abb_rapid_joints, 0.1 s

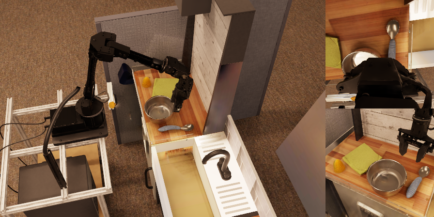R joints -13 13 12 3 74 -5, 302 -69 106, -16 4 -99, -15 -99 -1, 36. Camera 78 -825 1038, 15 62 -77, 97 -23 0
MoveAbsJ [-13.0,13.3,12.3,3.0,73.7,-5.1], vmax, fine, tool0;
g_MoveTo 36.3;

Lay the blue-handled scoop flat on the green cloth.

MoveAbsJ [-18.8,22.0,9.9,2.2,69.2,-7.7], vmax, fine, tool0;
g_MoveTo 36.2;
